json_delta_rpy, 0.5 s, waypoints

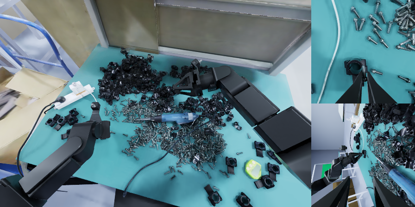R 540 -61 181, -3 92 -39, 15 -38 -91, 38. L 420 250 47, 37 2 -93, 6 -100 0, 8. Base. Camera 218 25 629, 50 0 -87, 0 -100 0

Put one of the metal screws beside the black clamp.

{"right": {"position": {"x": -0.8, "y": 0.9, "z": 0.3}, "rotation": {"roll": -0.1, "pitch": 0.1, "yaw": 0.2}, "grip": 0.39}, "left": {"position": {"x": -22.1, "y": 40.0, "z": -6.0}, "rotation": {"roll": -0.1, "pitch": -0.3, "yaw": 2.4}, "grip": 0.00}}
